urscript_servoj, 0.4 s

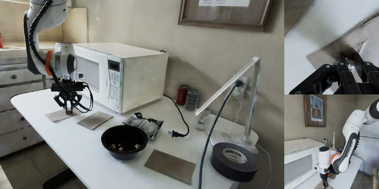R joints 10 33 20 -126 -28 154 -6, 447 298 17, 0 -1 -100, -85 52 0, 21. Camera 60 -517 471, 71 60 -37, 67 -74 8
servoj([0.1799, 0.5759, 0.3541, -2.1950, -0.4958, 2.6932, -0.0969])
rq_move(195)

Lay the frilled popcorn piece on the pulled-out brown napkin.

servoj([0.1799, 0.5759, 0.3524, -2.1946, -0.4962, 2.6932, -0.0968])
rq_move(175)
